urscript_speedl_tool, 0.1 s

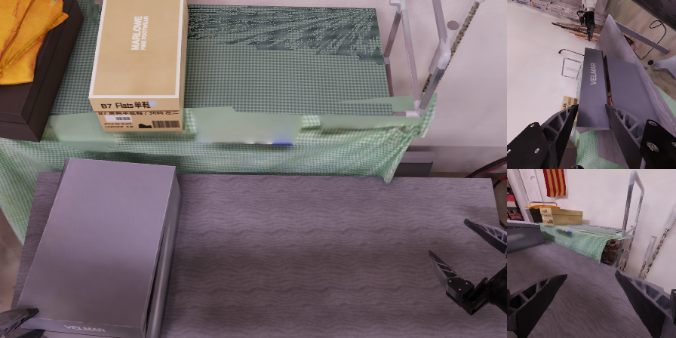R 329 879 293, -57 31 76, 80 0 60, 88. L -316 819 158, 77 23 60, 0 94 -35, 50. Camera 876, 0 90 44, 100 0 0

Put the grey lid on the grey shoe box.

speedl(in_tool([0.000, 0.000, 0.000, 0.00, 0.00, 0.00]), a=5) # right
rq_move(0) # right
speedl(in_tool([0.011, 0.016, -0.010, -0.03, 0.00, -0.02]), a=5) # left
rq_move(70) # left
